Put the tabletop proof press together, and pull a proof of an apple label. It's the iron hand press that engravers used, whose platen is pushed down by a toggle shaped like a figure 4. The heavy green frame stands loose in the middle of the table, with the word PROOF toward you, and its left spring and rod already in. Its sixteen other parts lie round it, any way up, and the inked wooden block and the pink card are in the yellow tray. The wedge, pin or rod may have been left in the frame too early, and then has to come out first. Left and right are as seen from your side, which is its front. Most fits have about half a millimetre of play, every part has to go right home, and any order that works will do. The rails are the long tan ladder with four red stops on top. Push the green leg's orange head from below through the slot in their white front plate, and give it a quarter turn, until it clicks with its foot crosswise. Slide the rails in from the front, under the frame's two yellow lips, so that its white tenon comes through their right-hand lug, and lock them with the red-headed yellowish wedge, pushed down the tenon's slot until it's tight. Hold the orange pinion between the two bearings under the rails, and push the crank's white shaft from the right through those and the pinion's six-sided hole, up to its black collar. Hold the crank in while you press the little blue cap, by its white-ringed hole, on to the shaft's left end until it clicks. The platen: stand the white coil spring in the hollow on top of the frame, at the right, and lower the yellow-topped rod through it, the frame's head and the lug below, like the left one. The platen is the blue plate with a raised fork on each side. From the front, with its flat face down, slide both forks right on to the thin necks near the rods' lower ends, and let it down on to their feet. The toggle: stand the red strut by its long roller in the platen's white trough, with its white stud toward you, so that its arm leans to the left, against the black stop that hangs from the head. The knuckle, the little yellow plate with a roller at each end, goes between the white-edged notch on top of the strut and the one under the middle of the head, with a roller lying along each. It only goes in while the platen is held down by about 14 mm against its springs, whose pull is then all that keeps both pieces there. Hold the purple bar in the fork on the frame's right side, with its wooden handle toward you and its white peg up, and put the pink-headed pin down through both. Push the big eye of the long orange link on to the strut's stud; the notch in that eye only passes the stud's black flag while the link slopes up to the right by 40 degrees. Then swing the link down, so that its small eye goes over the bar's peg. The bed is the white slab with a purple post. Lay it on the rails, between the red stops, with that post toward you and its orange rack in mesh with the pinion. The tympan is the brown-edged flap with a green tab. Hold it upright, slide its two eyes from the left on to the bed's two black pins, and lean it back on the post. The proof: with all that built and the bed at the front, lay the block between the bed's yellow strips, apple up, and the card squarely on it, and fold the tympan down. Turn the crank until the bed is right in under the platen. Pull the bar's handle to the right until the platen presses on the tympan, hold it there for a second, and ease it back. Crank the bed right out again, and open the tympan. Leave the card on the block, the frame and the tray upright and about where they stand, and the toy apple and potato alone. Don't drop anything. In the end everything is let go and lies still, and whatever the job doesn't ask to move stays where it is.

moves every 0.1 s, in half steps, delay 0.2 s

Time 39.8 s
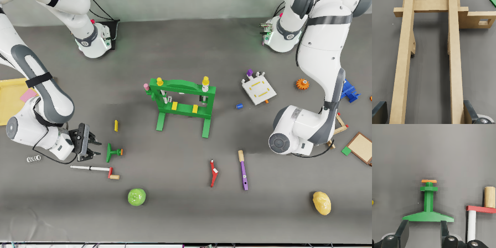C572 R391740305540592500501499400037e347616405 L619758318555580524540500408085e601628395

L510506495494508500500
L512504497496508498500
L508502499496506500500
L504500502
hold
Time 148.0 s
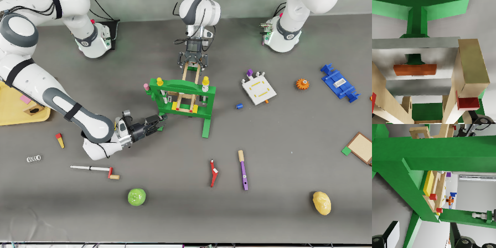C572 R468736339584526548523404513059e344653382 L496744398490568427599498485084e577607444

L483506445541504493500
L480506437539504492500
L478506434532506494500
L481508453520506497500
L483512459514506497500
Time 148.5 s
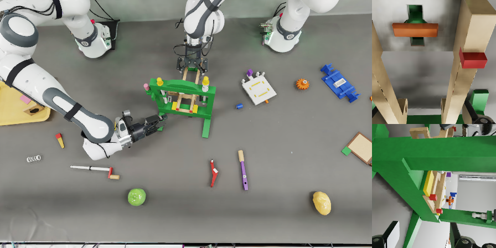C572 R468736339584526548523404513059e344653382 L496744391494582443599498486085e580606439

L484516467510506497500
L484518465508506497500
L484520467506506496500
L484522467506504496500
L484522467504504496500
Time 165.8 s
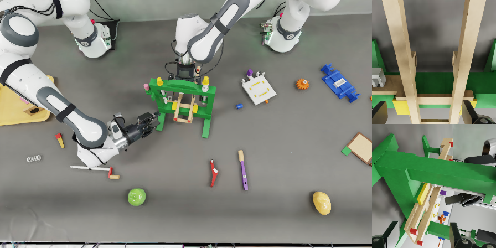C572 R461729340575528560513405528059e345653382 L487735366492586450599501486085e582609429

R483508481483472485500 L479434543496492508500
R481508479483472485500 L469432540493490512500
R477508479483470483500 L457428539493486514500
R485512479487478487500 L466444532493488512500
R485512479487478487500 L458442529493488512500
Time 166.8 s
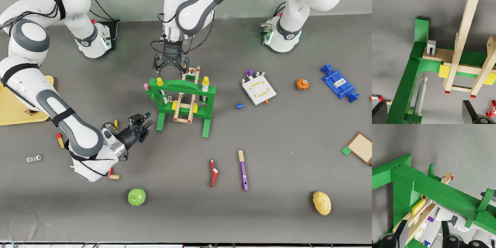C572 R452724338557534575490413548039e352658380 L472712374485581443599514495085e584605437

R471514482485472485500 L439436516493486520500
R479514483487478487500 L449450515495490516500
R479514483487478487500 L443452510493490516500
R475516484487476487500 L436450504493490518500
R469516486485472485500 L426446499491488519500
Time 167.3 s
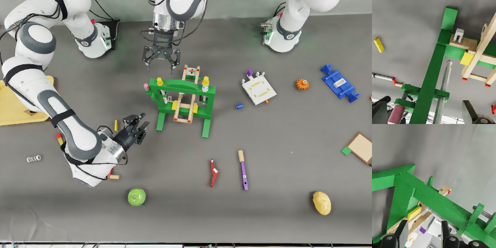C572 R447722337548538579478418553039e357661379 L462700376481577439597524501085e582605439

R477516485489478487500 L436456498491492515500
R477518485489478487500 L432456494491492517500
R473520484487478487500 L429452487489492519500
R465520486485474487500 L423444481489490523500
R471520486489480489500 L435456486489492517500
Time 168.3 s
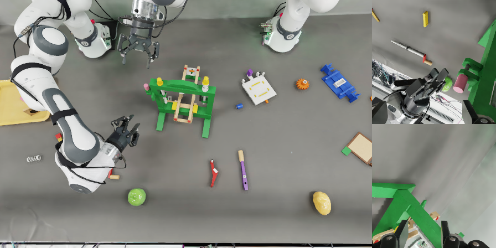C572 R435719334530549582453433557039e366665379 L442681371472567432588546509085e575610437

R451522489483470487500 L427448479487494523500
R455524489485472487500 L435454482487496521500
R443520488483468487500 L441460486489496517500
R429516489479462487500 L448468493491498513500
R415514489475456486500 L460478497491498509500
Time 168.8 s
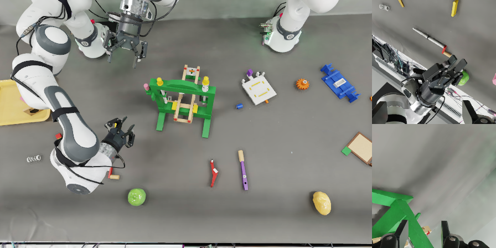C572 R428720333522555581440442555039e367664379 L432672366467561428581557511085e570615435

R402510492473454486500 L472486502492500507500
R396512493473452484500 L480492505492500505500
R392516497473452484500 L486494507492500503500
R388520501473452484500 L487494509492500501500
R388522503475452484500 L487494509494500502500
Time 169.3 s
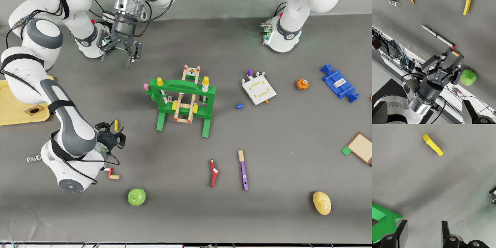C572 R415721329509567574422458547039e362656380 L428669365465559427579561511085e567617435

R387524507475452484500 L487496509
R387526507475452486500 L492498505
R417522509481462491500
R417522509481464491500
R416522505479462489500 L502500496
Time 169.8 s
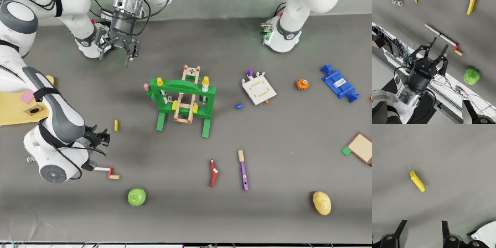C572 R396723326498579562409474531039e348643385 L426668366464556426578562509085e566618436

R428520501483466489500 L502500496
R418520503483466489500
R412522498481464489500
R424520497483468489500
R418520499481466489500
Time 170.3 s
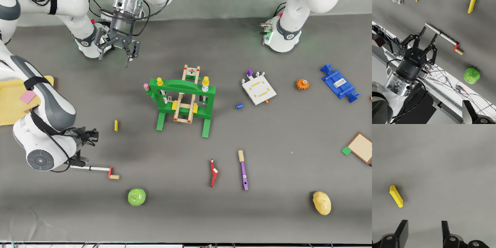C572 R382726326493586551403483515039e338634392 L426668365465556425578562509085e566618436

R412518496479464489500
R422516495481466491500
R416516497481466489500
R412516494479464489500
R420516493481466489500
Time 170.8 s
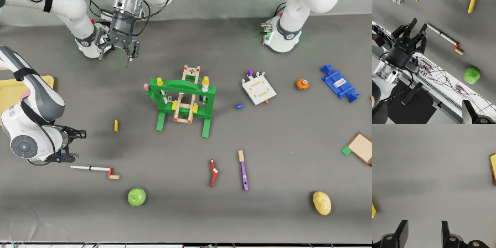C572 R368729324491592539400491499039e328628400 L426668365465556425578562509085e566618436

R414516493479466489500
R410516490479464489500
R420512491481468491500
R416512491479468491500
R419512489479468491500e446498555
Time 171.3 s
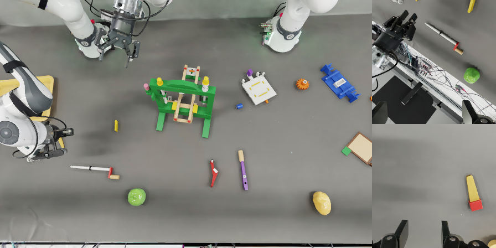C572 R352733323492596526402497481039e319624409 L426668365465556425578562509085e566618436

R423510487479468491500e447502551
R444506490484476493500
R455504489486480493500
R465502486488482493500
R467502482488482493500
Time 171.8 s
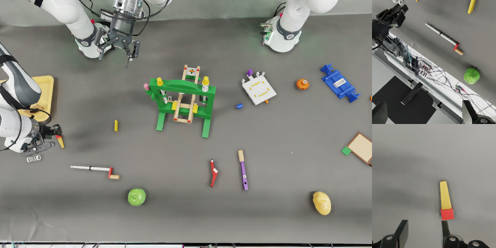C572 R338736322494599515406499466039e311623418 L426668365465556425578562510085e566618436

R469502482488484493500
R471502482490486493500
R477500483490488493500
R479500483492488496500
R481500481490488493500
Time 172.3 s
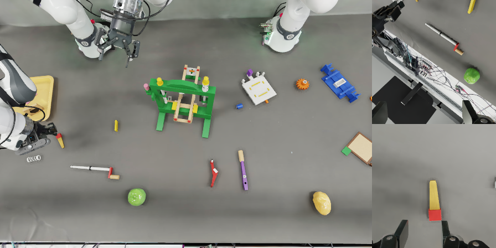C572 R333738322495599510409500458039e308623422 L426668365465556425578562510085e566618436

R481502481490488493500
R483502483492490494500
R487502483494494494500
R493500482494496494500
R499498480494496496500
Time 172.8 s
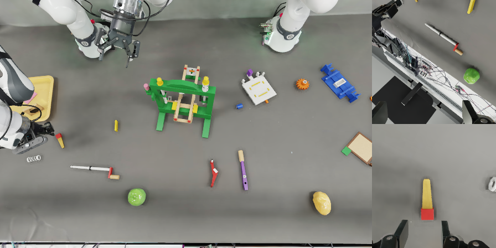C572 R329738322496600507411499454039e306623424 L426669365465556425578562510085e566618436

R499498480494496496500
R499500482494496496500
R497500482494496496500
R499500484496496494500
R499500488498498494500
R499500490
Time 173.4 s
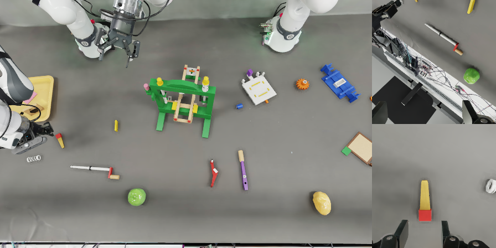C572 R329738321496600506412499453039e306624424 L426669365465556425578562510085e566618436

R499500492
R498498494
R500496498
R500496500
hold
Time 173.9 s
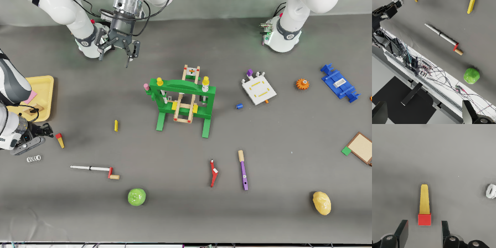C572 R329738320499600504412501453039e303626425 L426669365465556425578562509085e566618436

hold
R498500504
hold
hold
hold
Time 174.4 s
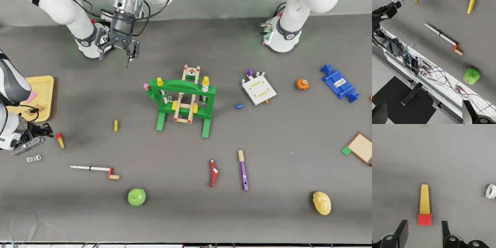C572 R329738320499600505412501453039e303626424 L426669365465556425578562509085e566618436

hold
hold
hold
R496500502
R496500502
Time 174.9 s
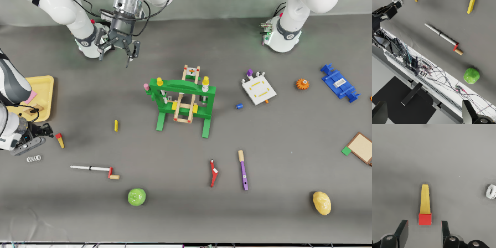C572 R329738320499600505412501452039e303626424 L426669365465556425578562509085e566618436

R498510502
R500518502
R504540504
R506560502
R510574503496498502500
R516578503
R524574504
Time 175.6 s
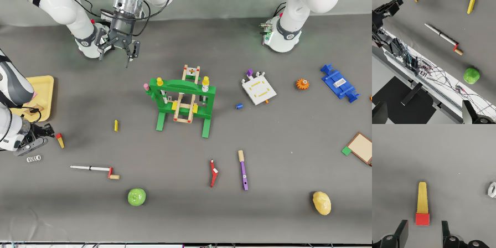C572 R328743321496600507413500452039e304627422 L426669365465556425578562509085e566618436

R526556504496502494500
R524546504496504494500
R520540501496504494500
R518538501496504496500
R520536499496502496500
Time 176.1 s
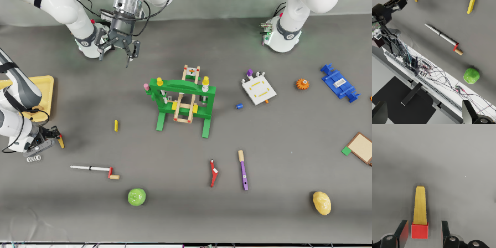C572 R328753321495600507413499450039e303630419 L426669365465556425578562509085e566618436

R520534499496502494500
R520532499496504494500
R518530497496504494500
R518528497494504496500
R518526495494504496500
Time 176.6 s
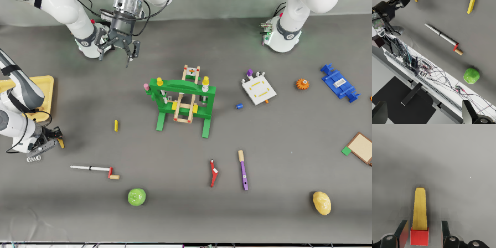C572 R328757322495600507413499450039e302632418 L426668365465556425578562509085e566618436

R520522495496504494500
R520518497496504494500
R518516497496504494500
R518514495496504494500
R518514495496504496500
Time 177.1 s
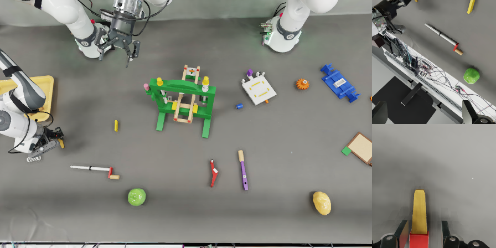C572 R328759322495600507413499450039e302633417 L426668365465556425578562509085e566618436

R518512495496504496500
R516512497496502496500
R512510499
R506506500
R502500502
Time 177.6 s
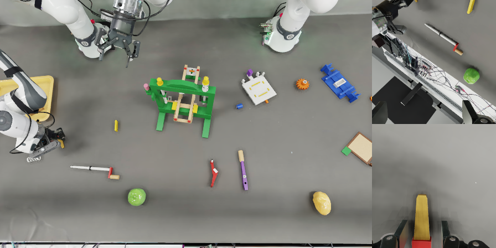C572 R330760321496600506413499451039e301635417 L426669365465556425578562509085e566618436

R498496504
R496494504
R496494504
R496494504
R496494504
R496494504
R498496504
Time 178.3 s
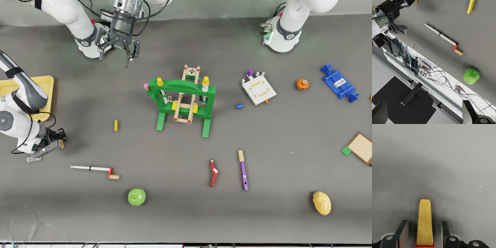C572 R331761321497600505412500452039e301636417 L426668366465556425578562509085e566618436

R498496504
R500498504
R500498504
R500498504
R500498504
R498498504
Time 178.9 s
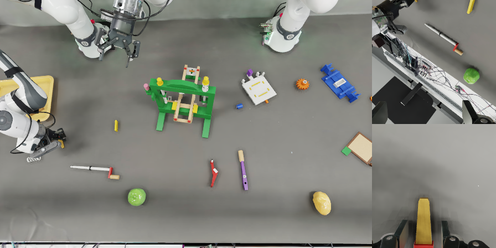C572 R331761321498600505412500452039e300636417 L426669366465556425578562509085e566618436

R498498502
hold
hold
hold
R500500500500500500460
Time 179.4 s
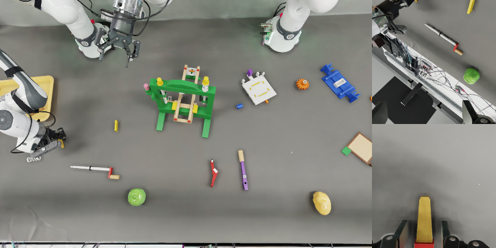C572 R331761321497600505413500451039e301635417 L426668366465556425578562509085e566618436

R500502500500500500460
R500502500500500500462
R500500500500500500478
R500502500500500500481
R500502500500500500482
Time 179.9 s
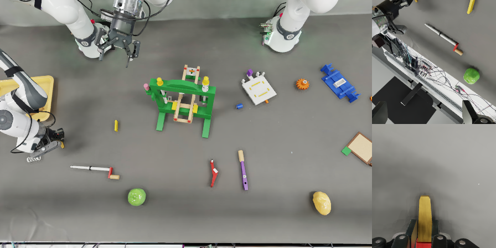C572 R330761322497600505413500451018e301635417 L426668366465556425578562509085e566618436

R500502500500500500482
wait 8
L498504496
L495508490
L489516477498500500460
L484524469498500500460
L480524469498502500460
L474524466498502502465
L472520468498502502481
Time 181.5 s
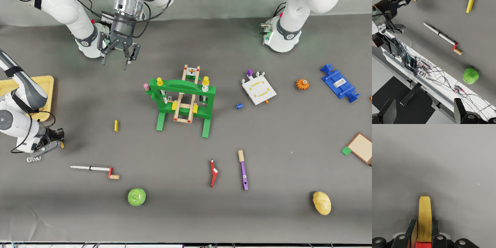C572 R330761322497600505413500451018e301635417 L426670364465557426578561510060e566618435

L470514468496500502490
L470512472
L470510474
L470510474
L470510474
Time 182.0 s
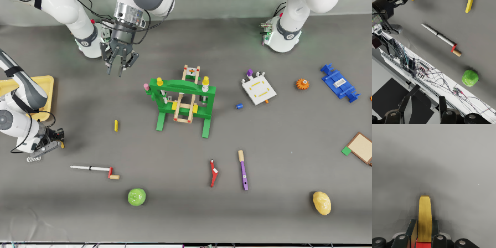C572 R330761322497600505413500451018e301635417 L426674360465558426578561510033e564621433

L471508476
L473504480
L477502485
L479500487
L479498489
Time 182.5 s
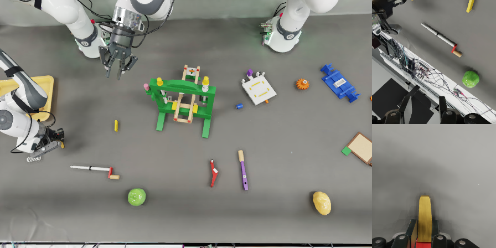C572 R330761322497600505413500451018e301635417 L424675358465558426578561511033e562623432

L481498489
L481500489
L484498493
L488496495
L494494500
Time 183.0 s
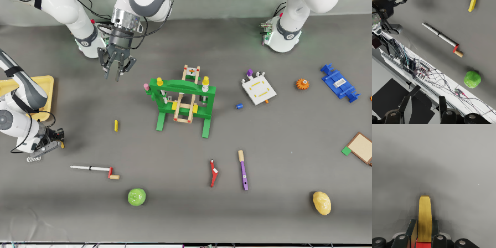C572 R330761322497600505413500451018e301635417 L423676357465557426578561510033e561625431

L500494500
L504494500
L506498500
L508500501
L506500500
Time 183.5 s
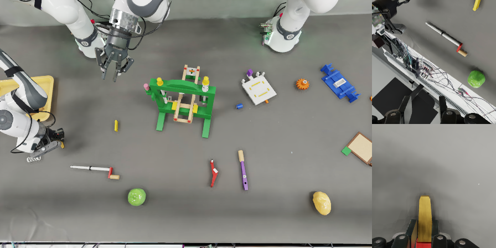C572 R330761322497600505413500451018e301635417 L421675356464556425578562508033e560627431

L506500500
L506500500
L506500500
L506500502
L506500502
L506500502
L506500502
L506500502
L506500500
L506500500
L504500500
hold
R500494500
R500488500
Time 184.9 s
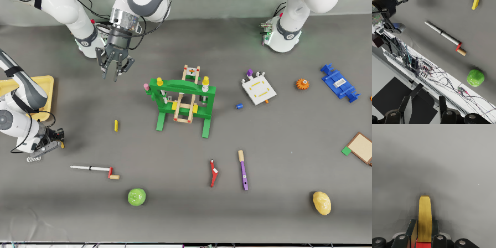C572 R330761322497600505413500451018e301635417 L421675356464556425578562508033e560626431

R500472500
R500456500
R500440500
R502428502
R501432508
R503440512506500496490
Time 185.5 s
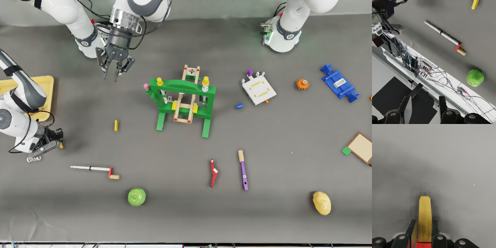C572 R330758320496600503413498451018e301634418 L422675356464556425578562509033e560626431

R505456514506500496490
R507468512506500494490
R509476513506500494490
R509478513506500494490
R509478511506500494490
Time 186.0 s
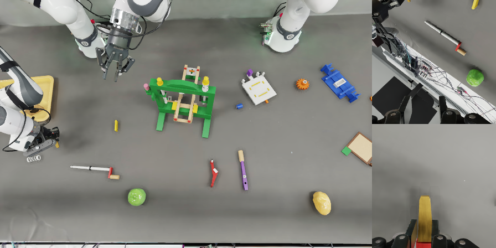C572 R329752320495600503412497452018e302630420 L422675356465556425578562509033e560626431

R507478510506500494490
R506478506504500496490
R502484502
R500490500
hold
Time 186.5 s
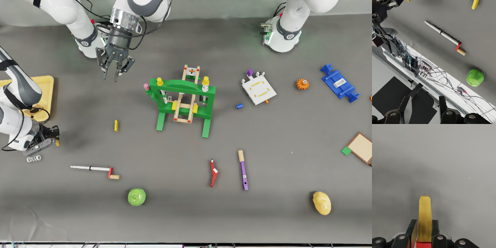C572 R330750322497600505412500452018e302630421 L422675356465556425578562509033e560626431

hold
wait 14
R504504500e500502498
R508506506504504498490e504498494
R515510519508510499490e515492489
R524512532514516499490e527484484
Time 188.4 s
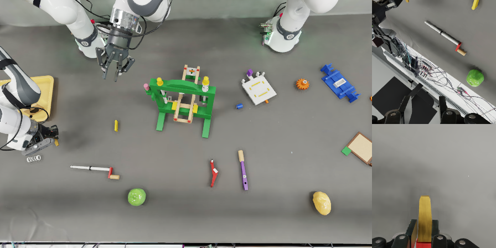C572 R330749322497600505412500452018e303629421 L422675356464556425578562509033e560626431

R529512544520522503490e543472479
R531506554524532508490e560460476
R530494562527538514490e578446475
R528482566529546518490e592434478
R530470568529550522490e603426484
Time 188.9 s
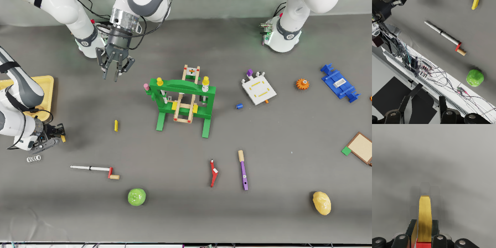C572 R337754329504599517408510463018e306628418 L422675356464556425578562509033e560626431

R532458568529556524490e611422491
R536446566527560524490e616420501
R542436561525566524490e620420512
R549424553521570521490e621422524
R557412544519572521490e620424536
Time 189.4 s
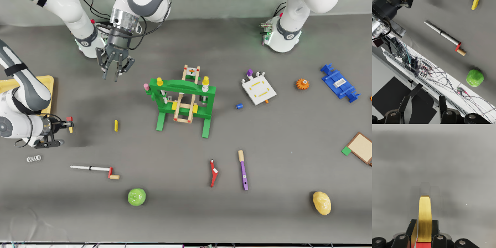C572 R347750341508593535400509497018e321619414 L422675356464556425578562509033e560626431

R566402532515574517490e617428547
R579392523511574513490e612432559
R589382514507574508490e604436571
R598374508506574502490e595440580
R604366503504572496490e585446590
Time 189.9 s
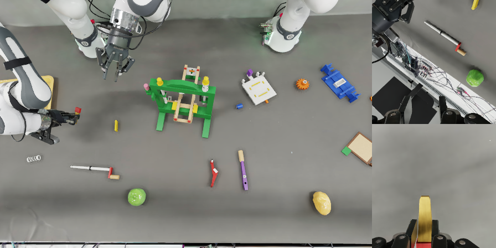C572 R362734346522589541410503543018e339608419 L422675356464556425578562509033e560626431

R608358499505568490490e574452595
R612354497503564484490e560458598
R612350497503558478490e548466599
R608348501504554474490e536470598
R600350504504548470490e526476594
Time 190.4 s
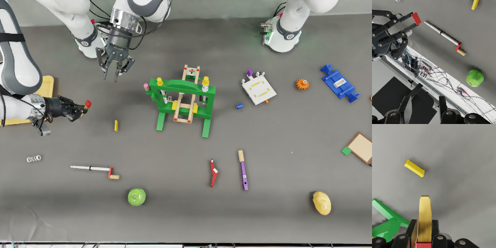C572 R386709344546584529437508577018e353599432 L422675356464556425578562509033e560626431

R590356508504542470490e516482589
R577366511504536470490e509486583
R567380514506530472490e503490572
R553398515506524476490e500492560
R539422514507518480490e497496548
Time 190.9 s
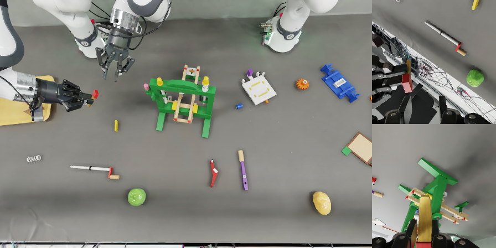C572 R406680342569571514462519591018e358595446 L421675356464556425578562509033e560626431

R523448513507514486490e496498534
R511474511506510492490e497498522
R503490510506508496490
R499496508506506498490
R499496508506506500490
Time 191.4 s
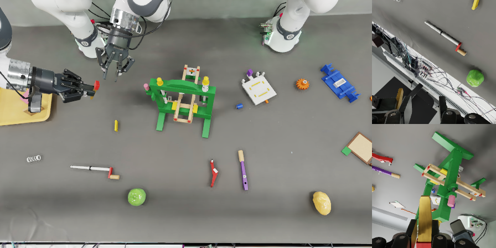C572 R412668343577564508472522593018e358595453 L421675356464556425578562509033e560626431

R499496508506504500490
R500494506504504500490
R500496506
R500496506
R500498506
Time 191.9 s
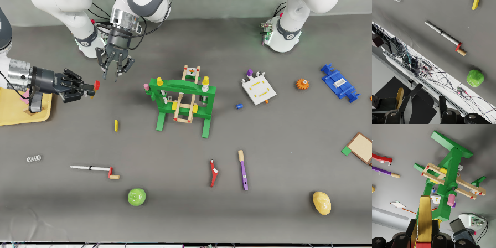C572 R412668344577563508473521594018e358595453 L421675356464556425578562509033e560626431

hold
hold
hold
hold
hold
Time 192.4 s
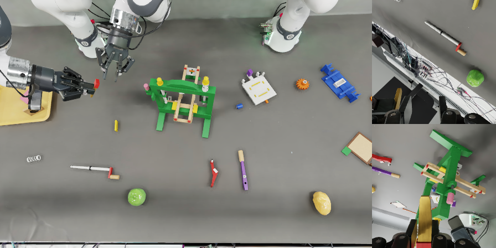C572 R412667345577563508474520594018e358594454 L421675356464556425578562509033e560626431

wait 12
R500512496
R500522496
R500550498
R500568498
R502568498
R504564498
R506552496
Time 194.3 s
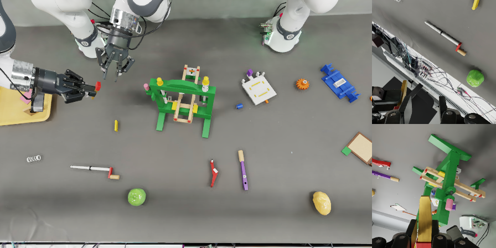C572 R412673345577564508474519595018e358595453 L421675356464556425578562509033e560626431

R508544497
R508536497
R508530499
R508524499
R508522499
